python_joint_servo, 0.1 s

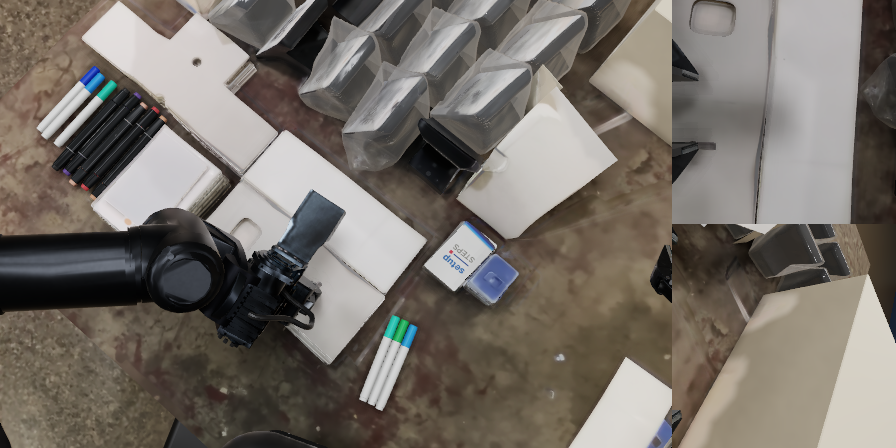R joints 11 -9 -15 -116 8 47 36, 457 -334 200, 78 20 -59, 25 -97 0, 107. L joints -21 45 -68 -110 98 37 63, 264 124 78, 22 -5 -97, -26 -97 -1, 46. Camera 189 33 1093, 16 6 -99, 34 -94 0
right.servo_j([0.190, -0.165, -0.268, -2.018, 0.146, 0.817, 0.622])
right.gripper.move(0.107)
left.servo_j([-0.369, 0.786, -1.184, -1.928, 1.715, 0.644, 1.102])
left.gripper.move(0.046)

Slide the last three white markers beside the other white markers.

left.servo_j([-0.350, 0.706, -1.207, -1.922, 1.714, 0.621, 1.170])
left.gripper.move(0.047)
